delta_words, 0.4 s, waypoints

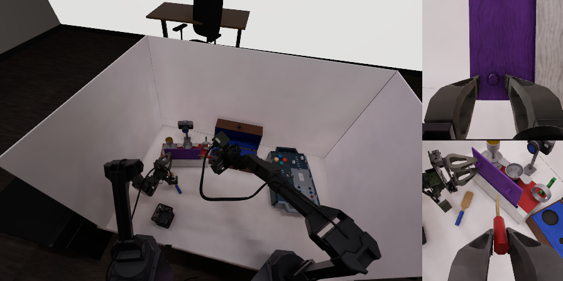R 30 673 446, -55 69 48, 66 0 75, 13. L -200 842 567, 36 -2 93, 0 100 2, 34. Camera 987, 2 78 63, 100 -3 0

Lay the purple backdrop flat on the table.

R left 2 down 1 tipaway 0 close 13 L right 1 away 3 tipaway 0 open 1
